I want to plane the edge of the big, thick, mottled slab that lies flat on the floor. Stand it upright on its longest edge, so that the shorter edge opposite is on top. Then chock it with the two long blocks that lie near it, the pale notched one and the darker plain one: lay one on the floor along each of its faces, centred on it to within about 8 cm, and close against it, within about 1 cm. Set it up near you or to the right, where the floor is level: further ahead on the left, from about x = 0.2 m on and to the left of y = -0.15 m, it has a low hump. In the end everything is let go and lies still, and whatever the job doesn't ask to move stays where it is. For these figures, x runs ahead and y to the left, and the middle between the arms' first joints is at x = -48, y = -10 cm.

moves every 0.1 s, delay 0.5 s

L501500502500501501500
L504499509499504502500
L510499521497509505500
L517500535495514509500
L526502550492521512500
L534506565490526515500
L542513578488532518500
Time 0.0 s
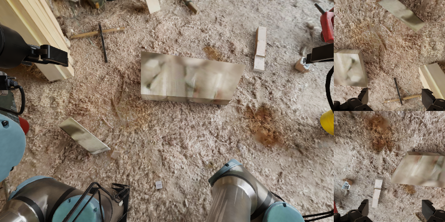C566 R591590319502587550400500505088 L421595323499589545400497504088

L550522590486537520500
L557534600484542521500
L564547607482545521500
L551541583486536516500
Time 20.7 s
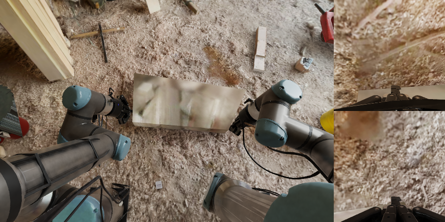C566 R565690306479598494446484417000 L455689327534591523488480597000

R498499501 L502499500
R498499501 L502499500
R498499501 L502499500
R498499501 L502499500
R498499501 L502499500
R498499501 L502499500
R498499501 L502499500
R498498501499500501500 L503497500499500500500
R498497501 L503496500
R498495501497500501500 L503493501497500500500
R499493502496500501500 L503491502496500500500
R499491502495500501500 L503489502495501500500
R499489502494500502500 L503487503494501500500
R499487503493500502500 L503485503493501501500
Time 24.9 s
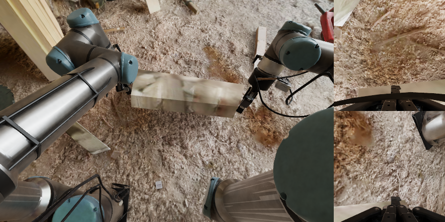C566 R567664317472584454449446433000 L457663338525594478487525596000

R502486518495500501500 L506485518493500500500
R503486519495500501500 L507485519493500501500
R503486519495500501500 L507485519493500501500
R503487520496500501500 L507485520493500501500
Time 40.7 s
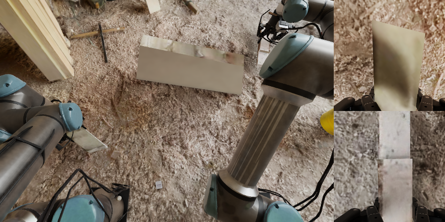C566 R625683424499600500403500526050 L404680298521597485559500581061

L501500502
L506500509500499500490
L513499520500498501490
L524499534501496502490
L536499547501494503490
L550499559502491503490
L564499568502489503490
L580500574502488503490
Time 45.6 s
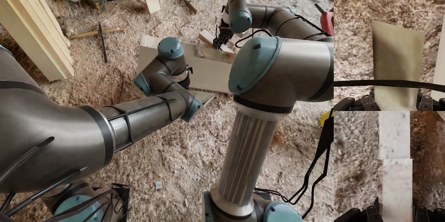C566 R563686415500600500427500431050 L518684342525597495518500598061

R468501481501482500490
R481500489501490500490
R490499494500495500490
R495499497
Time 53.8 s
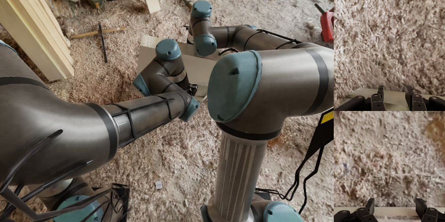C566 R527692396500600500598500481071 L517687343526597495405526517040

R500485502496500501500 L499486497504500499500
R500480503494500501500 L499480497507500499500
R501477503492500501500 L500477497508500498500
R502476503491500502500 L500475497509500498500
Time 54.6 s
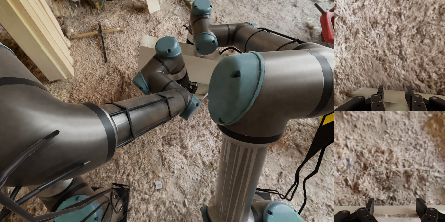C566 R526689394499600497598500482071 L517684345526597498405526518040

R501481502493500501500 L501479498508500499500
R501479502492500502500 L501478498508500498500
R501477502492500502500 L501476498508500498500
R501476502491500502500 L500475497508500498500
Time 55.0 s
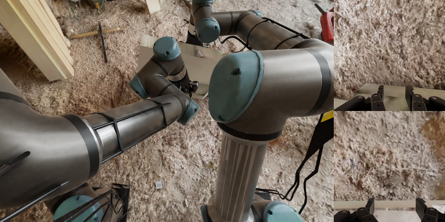C566 R526683395498599490598500482071 L517679344527596505405526520040

R501476502491500502500 L500474497509500498500
R502476502491500502500 L500474497509500498500
R502479502492500501500 L500477498508500498500
R501484501494501501500 L500483498506500499500
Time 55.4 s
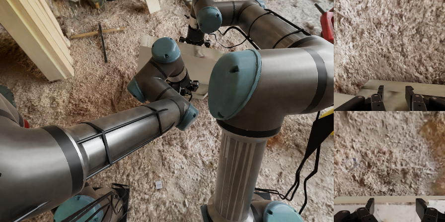C566 R527679395497599484598500482071 L517674344528595511406525522040

R501490501496501501500 L500489499504500499500
R501495500 L500493499
R501498500 L501496500
L501498500
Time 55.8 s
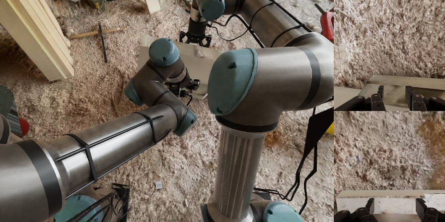C566 R527673396496597477598500482071 L517668343529594518406525523040

hold
hold
hold
hold
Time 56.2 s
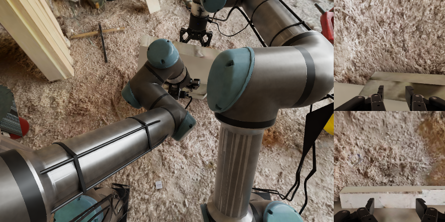C566 R527670396495596473598500482071 L517665343530593521406525524040

hold
hold
hold
hold
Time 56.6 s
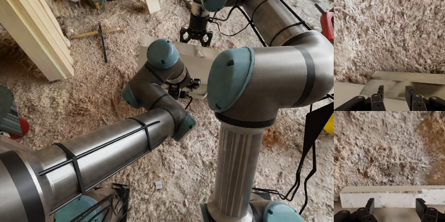C566 R527669396494596472598500481071 L517664343530593522406525525040

hold
hold
hold
hold
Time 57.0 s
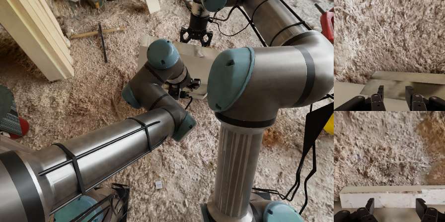C566 R527669396494596472598500481071 L517664343530593522406525525040

hold
hold
hold
hold
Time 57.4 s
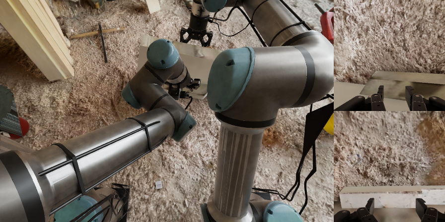C566 R527670396494596472598500481071 L517664343530593522406525525040

done
